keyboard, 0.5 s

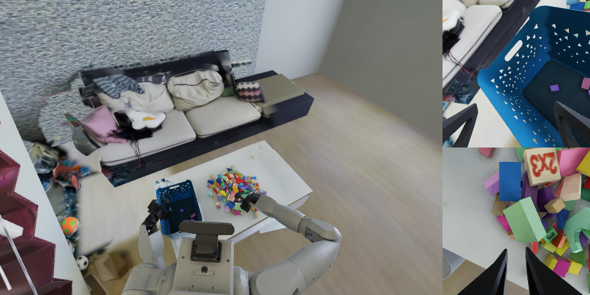R 180 1310 574, -26 95 17, 55 1 84, 22. L -352 1124 505, 7 60 80, 83 41 -38, 89. Camera 1429, 1 75 66, 100 -2 0

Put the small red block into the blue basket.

R> d33 f34 w6 z2 L> x1
